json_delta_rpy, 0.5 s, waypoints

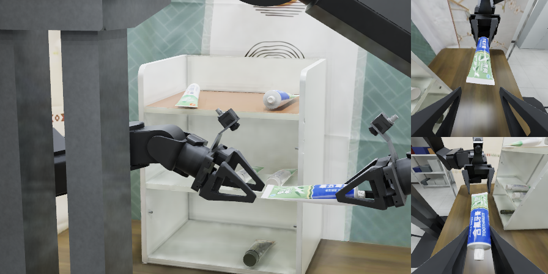R 343 -254 220, 2 94 -35, 100 -2 0, 36. L 345 -101 210, 4 -91 -42, -100 -4 0, 69. Camera -768 -379 532, 93 30 -20, 31 -95 0

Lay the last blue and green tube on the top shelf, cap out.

{"right": {"position": {"x": 10.7, "y": 82.5, "z": 87.1}, "rotation": {"roll": 5.6, "pitch": -1.1, "yaw": -15.8}, "grip": 0.00}, "left": {"position": {"x": -6.4, "y": 101.6, "z": 54.3}, "rotation": {"roll": -0.2, "pitch": -0.5, "yaw": 35.0}, "grip": 0.61}}
